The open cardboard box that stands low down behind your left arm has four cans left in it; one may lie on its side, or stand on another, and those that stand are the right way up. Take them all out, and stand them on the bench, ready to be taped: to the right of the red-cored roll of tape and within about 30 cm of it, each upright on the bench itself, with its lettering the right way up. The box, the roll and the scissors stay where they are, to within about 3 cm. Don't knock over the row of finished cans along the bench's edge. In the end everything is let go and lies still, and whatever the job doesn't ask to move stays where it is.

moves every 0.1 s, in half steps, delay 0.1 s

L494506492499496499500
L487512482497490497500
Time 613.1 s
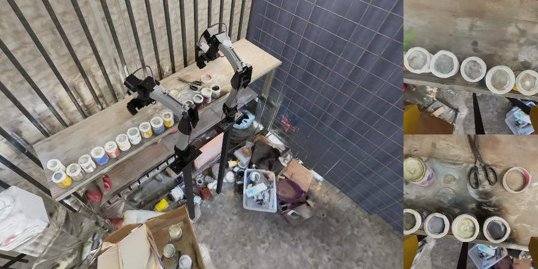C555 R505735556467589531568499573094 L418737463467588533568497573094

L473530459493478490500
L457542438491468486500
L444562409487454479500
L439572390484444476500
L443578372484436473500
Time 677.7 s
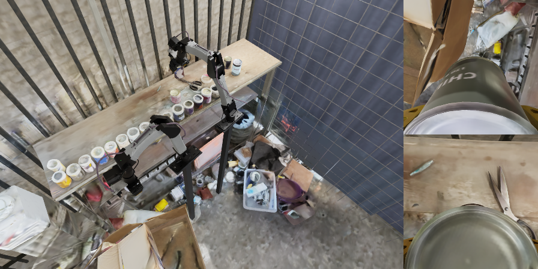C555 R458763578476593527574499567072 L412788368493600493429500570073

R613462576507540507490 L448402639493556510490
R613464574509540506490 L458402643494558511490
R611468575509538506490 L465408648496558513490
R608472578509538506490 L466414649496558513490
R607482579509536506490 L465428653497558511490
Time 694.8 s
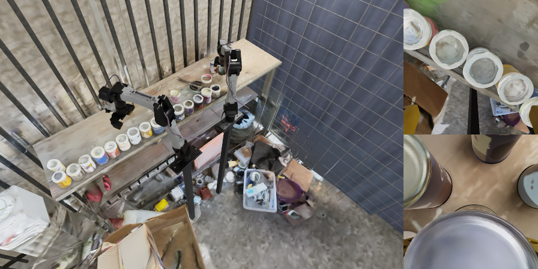C555 R540786612507591541598500483072 L392757454486599505534500594093

R523560491494508497490
R520536494500508497490
R518522496501508499490
R520514494500508497490
R520512494500508497490
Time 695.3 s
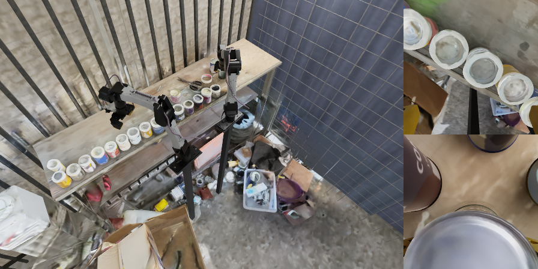C555 R541797612507591540598500482072 L392757454486599505534500594093

R520510494500508497490
R520510494499508499490
R520510494499508499490
R520510494500508497490
R516508496500506497490
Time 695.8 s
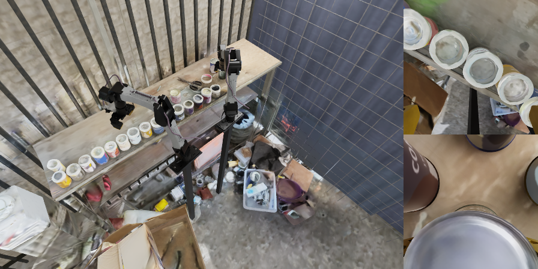C555 R542797612508591540598500480072 L392757454486599505534500594093

R508504497
R506500500
hold
hold
R500500500500500500523
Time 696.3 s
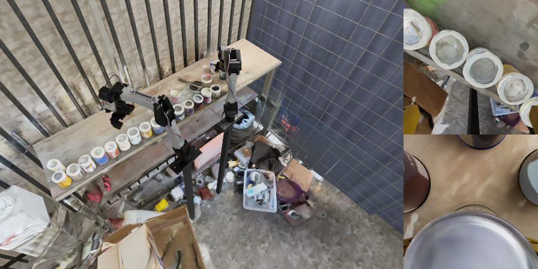C555 R543798611510591540598499478072 L392757454486599505534500594093

R500498500500500500523
R500496500500500500519
R499496499
R499488496
R497484494
R494466486
R493448479
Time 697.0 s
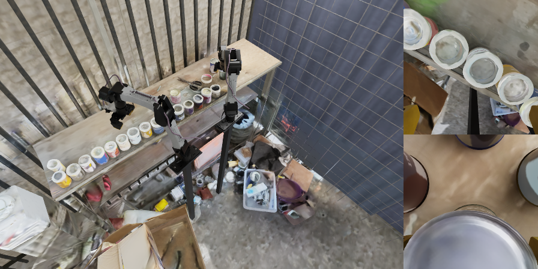C555 R543798611510592539598498478094 L392757454486599505534500594093

R490416473
R486386475510498501500
R484364479513498501500
R479352485514498503500
R477354492517496503500
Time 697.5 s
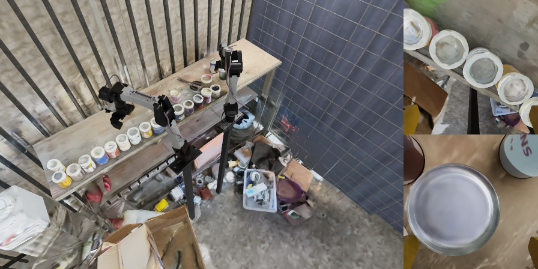C555 R544788602512594532597496477094 L392757454486599505534500594093

R476362493518496504500
R480390497517496503500
R480410497514496503500
R483436500511496503500
R482448502511496503500
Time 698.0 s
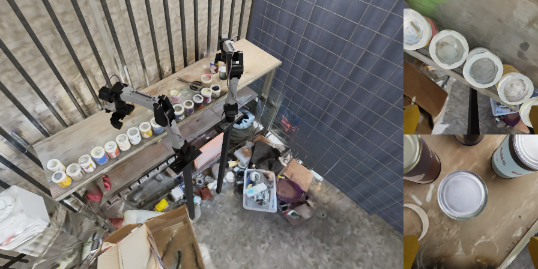C555 R543772600511593535597497476094 L392757454486599505534500594093

R483454503511496503500
R483454500510496501500
R483454500510496501500
R483456503511496503500
R487462504510496501500
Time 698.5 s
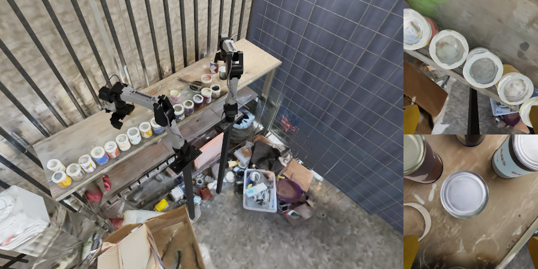C555 R542769600511593536597497477094 L392757454486599505534500594093

R494476500507498501500
R496490499
hold
R499504499
R499504499
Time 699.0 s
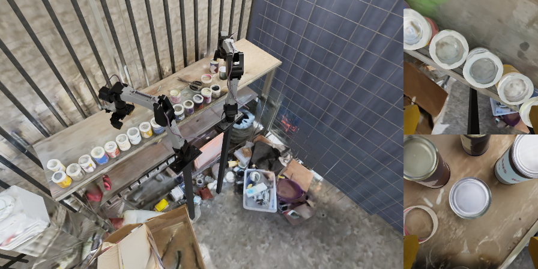C555 R541765601510591540597499478094 L392757454486599505534500594093

R499504499
R499504499
R500504500
R500504500
R500504500
